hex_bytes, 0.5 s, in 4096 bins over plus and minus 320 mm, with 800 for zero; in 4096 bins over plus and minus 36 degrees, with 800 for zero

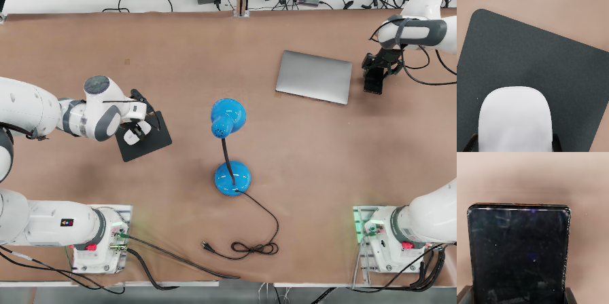R 584 1001 649, -5 98 -20, 97 0 -24, 72. L -382 999 409, -1 100 1, 68 1 -73, 57. Camera 1046, -2 95 31, 100 2 0

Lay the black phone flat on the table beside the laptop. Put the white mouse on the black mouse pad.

80E801856800800800A127FF80383D800800800CEB
